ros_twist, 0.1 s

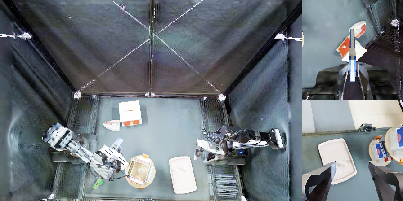R -102 -265 325, -48 40 -78, 23 92 32, 51. L -42 173 325, 63 9 -77, 48 73 48, 10. Camera -224 9 1256, 44 -1 -90, 1 -100 2

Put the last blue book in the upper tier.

right_twist: {linear: {x: -0.003, y: -0.004, z: -0.003}, angular: {x: 0.01, y: 0.00, z: -0.04}}
right_gripper: {position: 0.052}
left_twist: {linear: {x: -0.078, y: -0.032, z: 0.060}, angular: {x: -0.28, y: 0.36, z: 0.24}}
left_gripper: {position: 0.000}
